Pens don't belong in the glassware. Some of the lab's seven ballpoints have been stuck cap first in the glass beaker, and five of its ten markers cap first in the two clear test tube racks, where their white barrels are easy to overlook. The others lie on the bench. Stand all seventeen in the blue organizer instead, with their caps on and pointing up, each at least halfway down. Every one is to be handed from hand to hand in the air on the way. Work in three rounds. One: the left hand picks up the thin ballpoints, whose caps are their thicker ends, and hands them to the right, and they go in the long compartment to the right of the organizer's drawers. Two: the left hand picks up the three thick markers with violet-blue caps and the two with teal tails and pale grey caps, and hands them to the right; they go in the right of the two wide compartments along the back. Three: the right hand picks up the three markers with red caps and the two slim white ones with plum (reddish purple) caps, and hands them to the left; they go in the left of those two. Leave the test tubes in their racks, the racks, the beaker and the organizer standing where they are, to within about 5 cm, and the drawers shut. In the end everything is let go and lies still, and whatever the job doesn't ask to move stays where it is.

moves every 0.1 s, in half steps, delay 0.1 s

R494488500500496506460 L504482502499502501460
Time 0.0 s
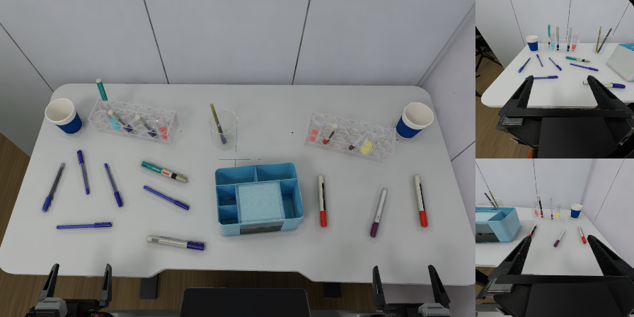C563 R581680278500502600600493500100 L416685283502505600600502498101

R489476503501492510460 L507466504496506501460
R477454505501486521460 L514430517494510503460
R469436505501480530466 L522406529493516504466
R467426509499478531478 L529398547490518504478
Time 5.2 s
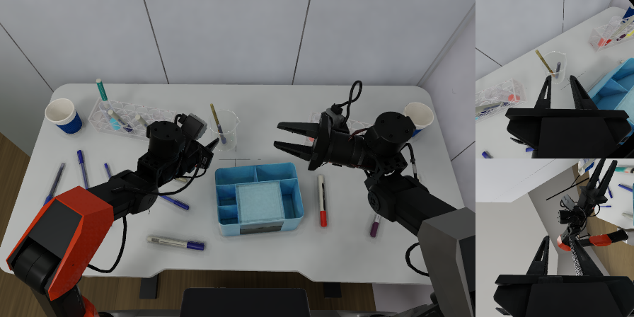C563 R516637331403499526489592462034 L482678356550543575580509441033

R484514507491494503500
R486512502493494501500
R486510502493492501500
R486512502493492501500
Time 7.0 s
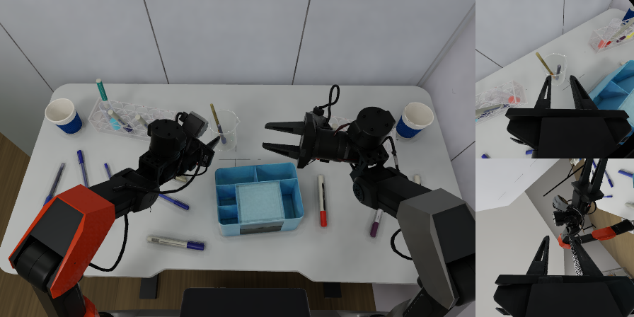C563 R512642333402499519490586450034 L483677358550542576580510441033

R501504510486510505500 L523528539
R501504513483512505500 L520524533
R501506513484512504500 L514516523
R500506511484512504500 L510510516
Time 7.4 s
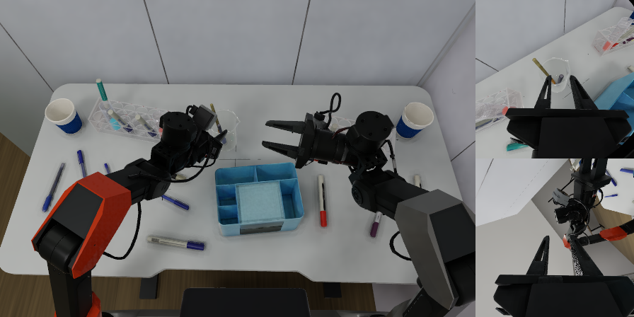C563 R512643335403499526483579441034 L487681365550542576580510441033

R501506510484512504500 L504508507500502500467
R500504508484510504500 L503506503500502500467
R501500507490508504500 L500504503500500500482
R501498504494506503500 L499504501500500500494
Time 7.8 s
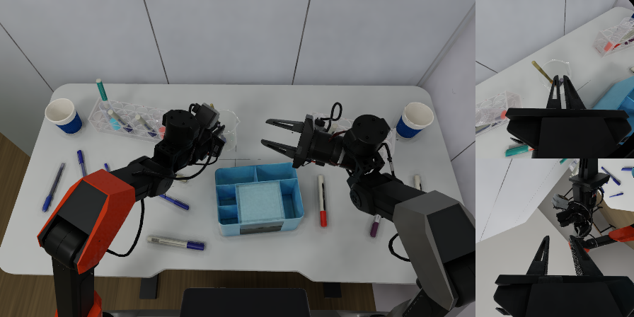C563 R512644338406500533477572434034 L488682366550542576580510441007

L499504501500500500494
L499504501500500500494
L500488500
L499470499
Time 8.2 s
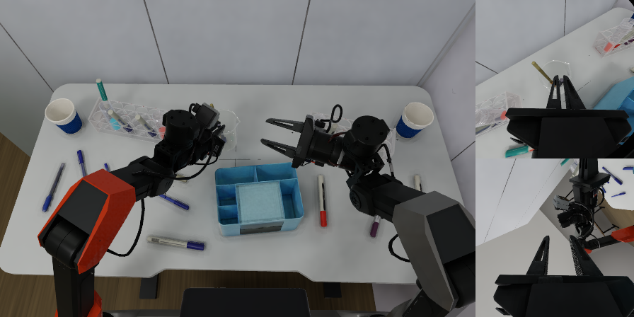C563 R512644338406499535475570434034 L488682366550542576580510441007

L499444499
L500418500
L500424503
L501426501
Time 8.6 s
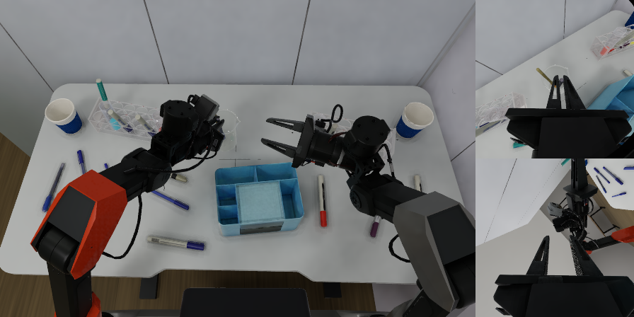C563 R512644338406499535475570434034 L488673366550543575580510441007

L500428500
L500418500
L500410497504500496494
L500410497504502493494
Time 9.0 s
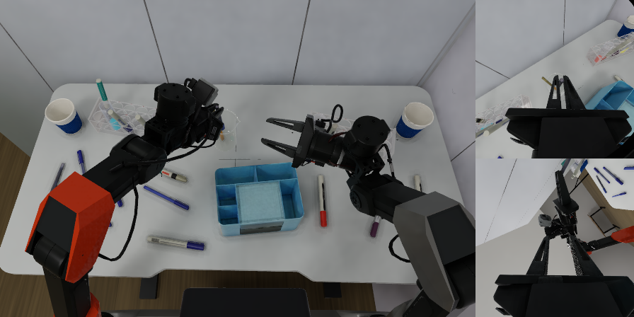C563 R512644338406499535475570434034 L488660366550543575580510441007

L500414494504502493494
L498422480509504480494
L495432463513506468494
L489448447515506466494
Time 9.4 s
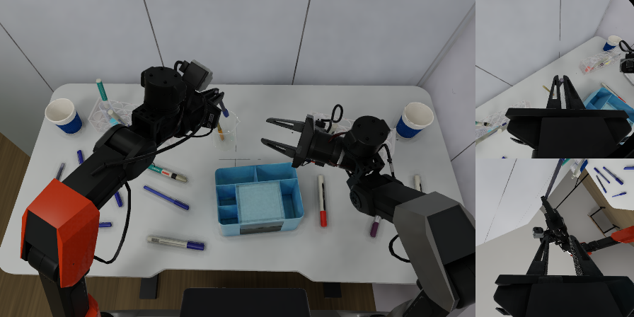C563 R512644338406499535475570434034 L489644363557534575579505438007

L489460442513506468494
L490468438513508468494
L493472435513510468494
L493474432513510468494
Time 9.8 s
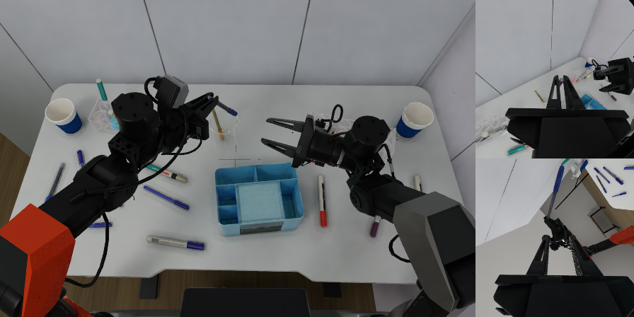C563 R512644338406499535475570434034 L487635352566511575575493435007

L496476435512508469494
L497486456506506480494
L499490465505506485494
L499486467506504483494
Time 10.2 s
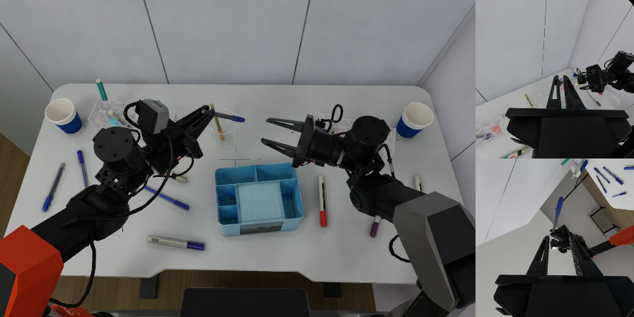C563 R512644338406499535475570434034 L487630342570493571570485430007

L498488466507504485494
L499488470506504486494
L498492477504504490494
L499494482502502493494
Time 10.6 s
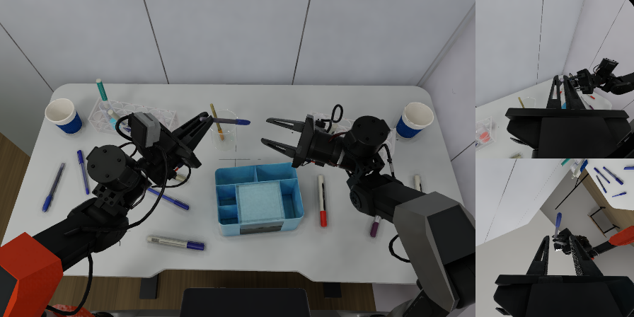C563 R512644338406499535475570434034 L486628337571483569566481427007

L499494484502502493494
L499492482503502492494
L499492482503502492494
L499494484502502493494
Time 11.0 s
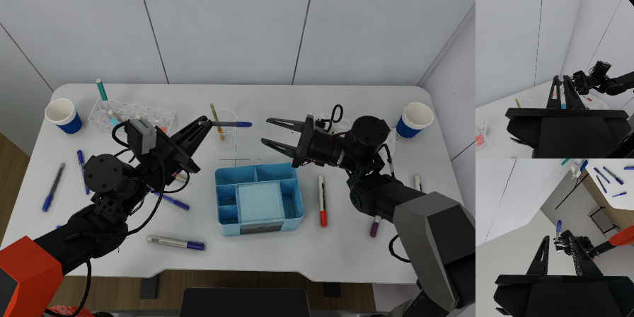C563 R512644338406499535475570434034 L486627334571478567564480426007

L500496492
hold
hold
hold
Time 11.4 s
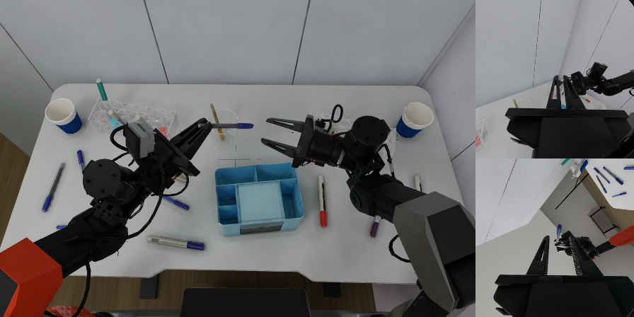C563 R512644338406499535475570434034 L486626333571477567563479426007

R491500503
R483500502
R467500506
R456502512
R454502513497500500500
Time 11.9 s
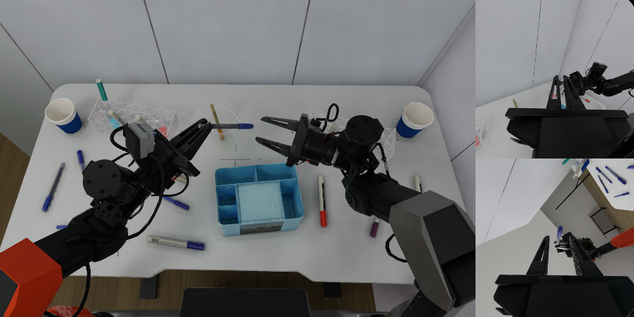C563 R508643339407499536474571434034 L486626333571476567563478426007

R460502510
R472500508
R480500508
R491502505500498500466
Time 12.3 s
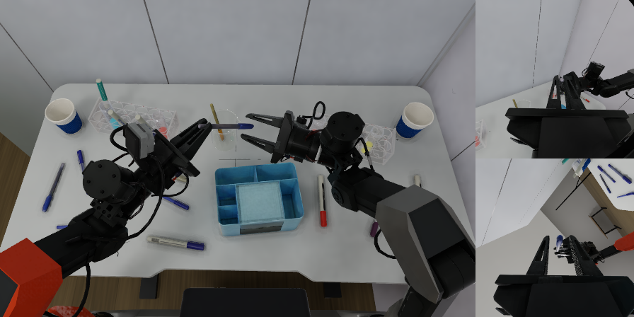C563 R502643341407499536474570434034 L486626332571476567563478426007

R497502503500498500466
R499502501500500500480
R499500501500500500491
R499502501500500500491
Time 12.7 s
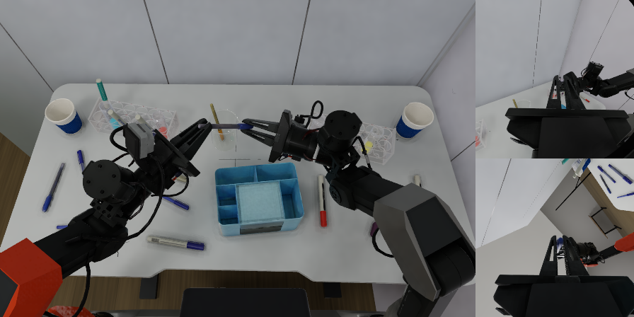C563 R501644341407499536474570433009 L486626332570476567563478426007

R499500501500500500491
L500500500500500500521
L500500500500500500521
L500500500500500500514
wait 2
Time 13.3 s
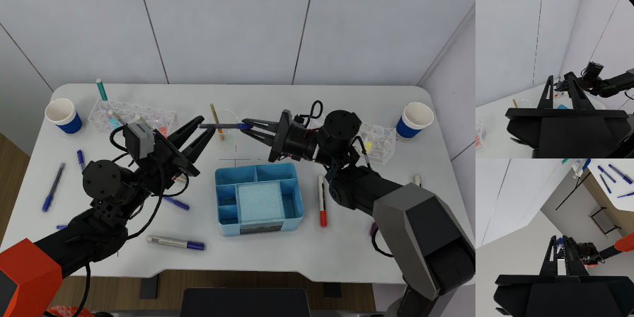C563 R501644341407499536474570433009 L486626332570476567563478426027

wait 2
L489504488
L476508478
R506502500503500497491 L468532492497496503500
R511502500507500493491 L466554511493492507500
R510500502507500493491 L474554519491492508500
